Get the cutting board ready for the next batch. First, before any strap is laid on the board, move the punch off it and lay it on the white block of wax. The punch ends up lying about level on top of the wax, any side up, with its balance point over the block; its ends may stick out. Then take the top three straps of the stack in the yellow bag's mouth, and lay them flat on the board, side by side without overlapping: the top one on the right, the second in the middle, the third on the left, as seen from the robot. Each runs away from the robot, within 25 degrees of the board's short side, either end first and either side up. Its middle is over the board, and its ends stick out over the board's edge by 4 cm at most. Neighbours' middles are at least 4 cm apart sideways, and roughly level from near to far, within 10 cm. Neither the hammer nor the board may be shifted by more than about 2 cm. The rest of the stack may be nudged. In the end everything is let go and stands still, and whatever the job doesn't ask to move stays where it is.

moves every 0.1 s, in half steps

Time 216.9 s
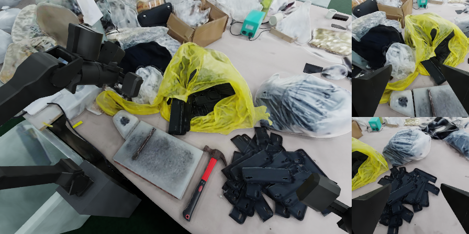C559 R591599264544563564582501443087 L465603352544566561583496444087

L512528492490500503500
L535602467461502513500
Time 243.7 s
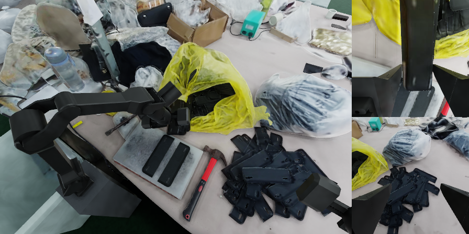C559 R591599264544563565582501443086 L498656333534592519594467493050

L437506433507522518500
L408512411508530525500
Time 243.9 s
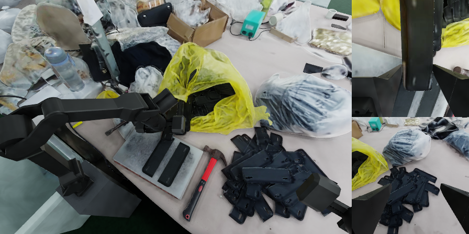C559 R591599264544563565582501443086 L490657325530594519595473484050

L388520403509536529500
L382524409512538529500
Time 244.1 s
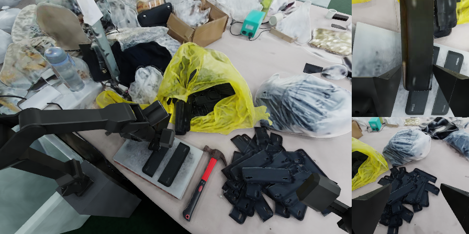C559 R591599264544563565582501443086 L482658318525595518595481474050

L387530423512536526500
L407528443510530521500
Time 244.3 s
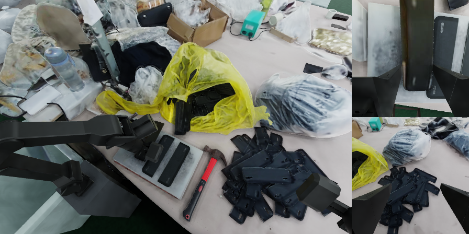C559 R591599264544563565582501443086 L468661308517597520591493459050

L440518467505518515500
L476508487502508506500
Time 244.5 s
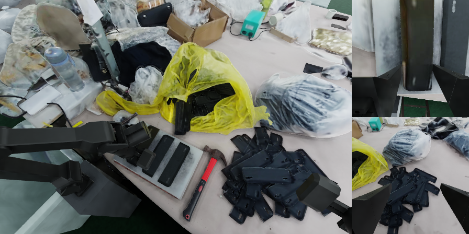C559 R591599264544563565582501443086 L463663305514597520588497454050

L496500498
hold
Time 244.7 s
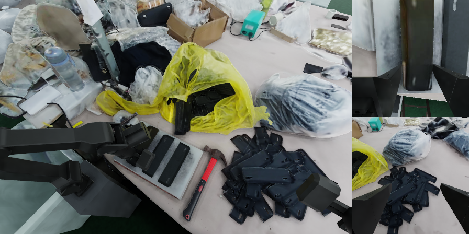C559 R591599264544563565582501443086 L463663305514597520588497453050

hold
hold
L501502502498498501500
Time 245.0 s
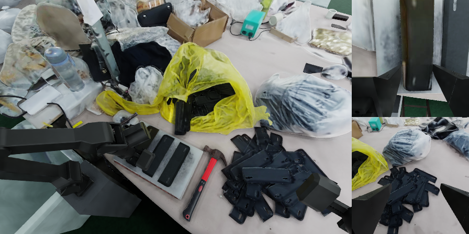C559 R591599264544563565582501443086 L463663305514597520588497453050

L500506500
L502508499497500503500
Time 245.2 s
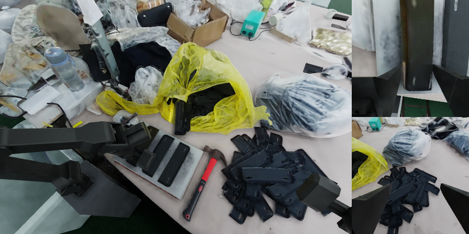C559 R591599264544563565582501443086 L463663305513597520589498454050

L500510500
L500512500494500502500
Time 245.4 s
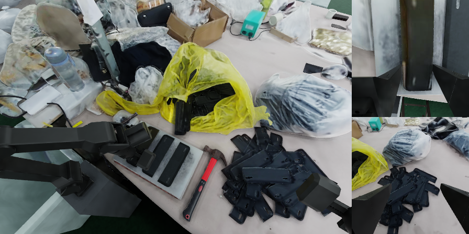C559 R591599264544563565582501443086 L463664305513597519589498454050

L500510500
L499506498
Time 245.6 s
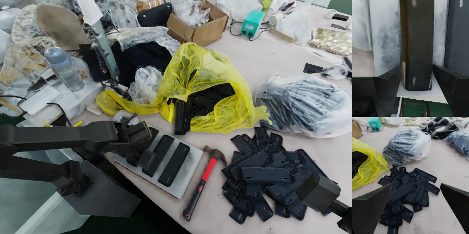C559 R591599264544563565582501443086 L463665305512598517589497454050

hold
hold
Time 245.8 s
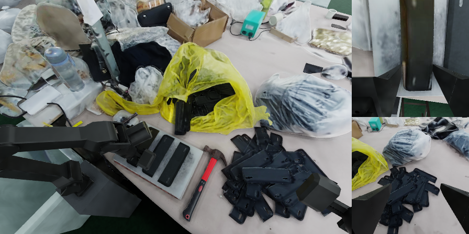C559 R591599264544563565582501443086 L463665305512598517589497454050

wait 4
L500502500500502500514
L500502500500502500511
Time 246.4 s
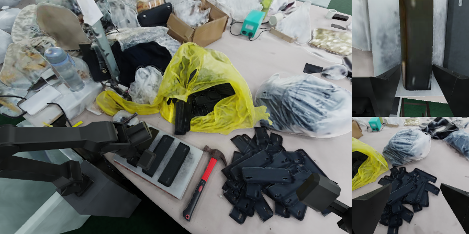C559 R591599264544563565582501443086 L463665305513598517588496454059

L502500499500500500506
hold
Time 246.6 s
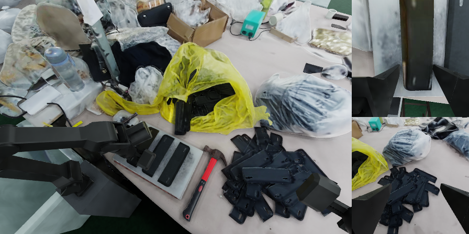C559 R591599264544563565582501443086 L463665306512598518588498453058

hold
hold
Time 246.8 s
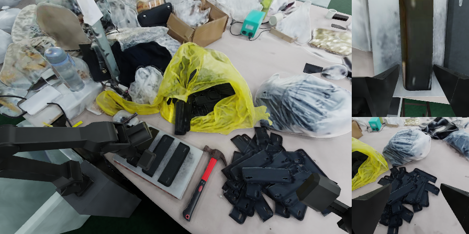C559 R591599264544563565582501443086 L463665306512598518588498453059

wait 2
L500486500500500500507
L500472500500500500507
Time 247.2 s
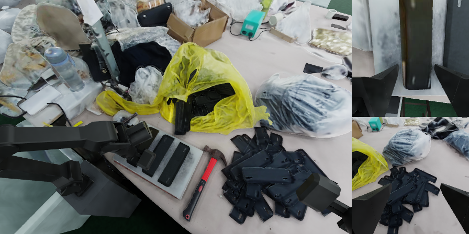C559 R591599264544563565582501443086 L463664305512598517588497453065

L500440500500500500523
L500416500502500499519
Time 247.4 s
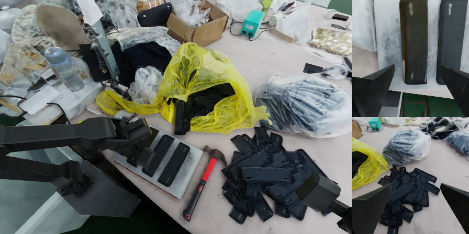C559 R591599264544563565582501443086 L463657305512598517588497453082

L501402502502500499510
L498404501
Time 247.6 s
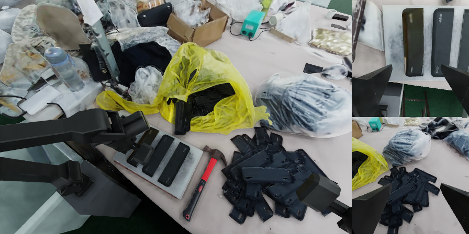C559 R591599264544563565582501443086 L463648305512598517588497453086

L500404500
L500404500
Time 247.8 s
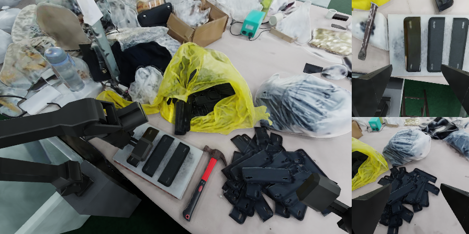C559 R591599264544563565582501443086 L463638305512598517588497453086

L500442500
L498482501
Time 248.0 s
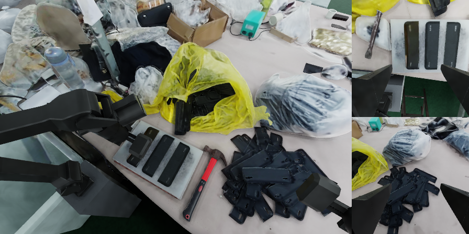C559 R591599264544563565582501443086 L463633305512598517588497453086

hold
hold
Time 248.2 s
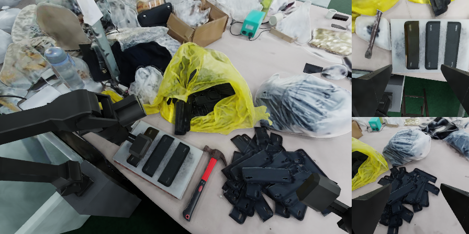C559 R591599264544563565582501443086 L463633305512598517588497453086

hold
hold
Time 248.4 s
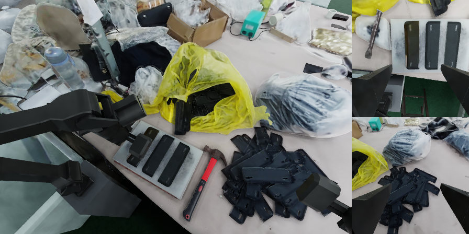C559 R591599264544563565582501443086 L463633305512598517588497453086

hold
hold
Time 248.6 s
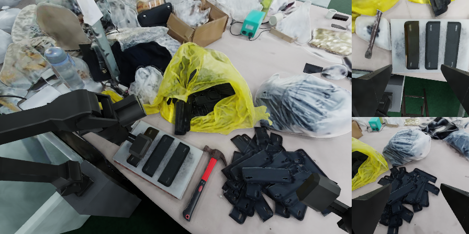C559 R591599264544563565582501443086 L463633305512598517588497454086

hold
hold
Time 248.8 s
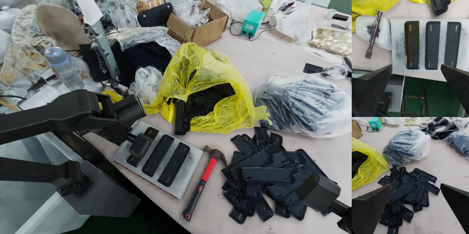C559 R591599264544563565582501443086 L463633305512598518589497454086

hold
hold
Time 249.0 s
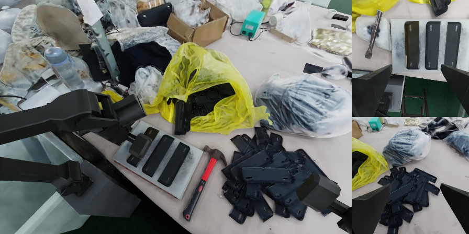C559 R591599264544563565582501443086 L463633306512598518589497454086

hold
hold
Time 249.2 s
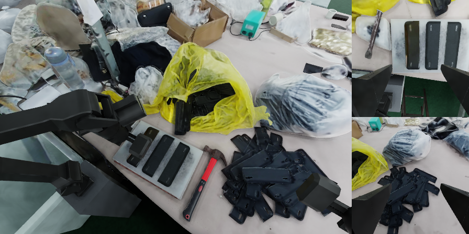C559 R591599264544563565582501443086 L463633306512598518589497454086

done
